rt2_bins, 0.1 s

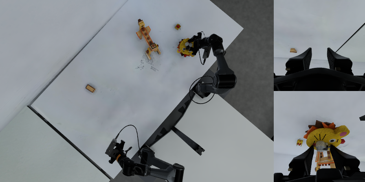R 266 -438 94, 45 21 -87, -42 91 0, 51. L 212 367 171, 56 11 -82, -18 98 0, 39. Camera 284 52 1340, 3 -3 -100, -75 -66 0

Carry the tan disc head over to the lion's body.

0 128 128 128 128 128 128 131 128 128 128 128 128 128 156
